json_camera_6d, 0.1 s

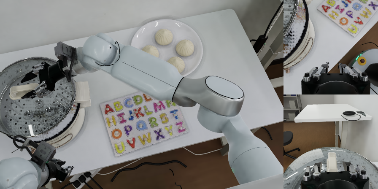R -372 -17 895, -86 36 35, -20 -89 41, 57. L -242 232 922, 15 15 98, 86 46 -21, 25. Camera 1071, 0 -42 -91
{"right": {"position": [-0.372, -0.017, 0.895], "rotation": [-0.459, -0.280, -0.843, -0.205, -0.890, 0.407], "gripper": 0.057}, "left": {"position": [-0.242, 0.232, 0.922], "rotation": [0.479, -0.876, 0.063, 0.865, 0.458, -0.206], "gripper": 0.025}}

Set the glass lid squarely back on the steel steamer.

{"right": {"position": [-0.365, -0.021, 0.889], "rotation": [-0.460, -0.279, -0.843, -0.206, -0.890, 0.406], "gripper": 0.059}, "left": {"position": [-0.242, 0.232, 0.922], "rotation": [0.480, -0.875, 0.063, 0.864, 0.459, -0.205], "gripper": 0.025}}
